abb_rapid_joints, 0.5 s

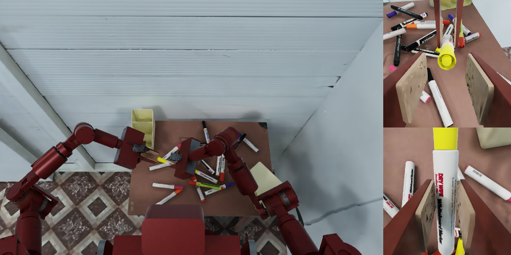R joints 151 -100 -118 -69 43 96 -37, 410 33 115, 9 53 -84, 98 -18 0, 15. L joints 24 69 -29 -77 -107 66 61, 424 109 151, -15 -83 -54, -98 18 0, 29. Camera -1 -21 1282, 44 -1 -90, 0 -100 1
T_ROB_R: MoveAbsJ [150.6,-99.9,-117.6,-68.9,42.6,96.1,-37.1], vmax, fine, tool0;
T_ROB_R: g_MoveTo 15.1;
T_ROB_L: MoveAbsJ [24.4,68.8,-29.2,-77.1,-106.6,66.0,60.9], vmax, fine, tool0;
T_ROB_L: g_MoveTo 29.4;

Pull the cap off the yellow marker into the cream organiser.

T_ROB_R: g_MoveTo 0.0;
T_ROB_L: MoveAbsJ [25.7,70.8,-27.9,-77.2,-104.9,63.5,60.7], vmax, fine, tool0;
T_ROB_L: g_MoveTo 30.2;
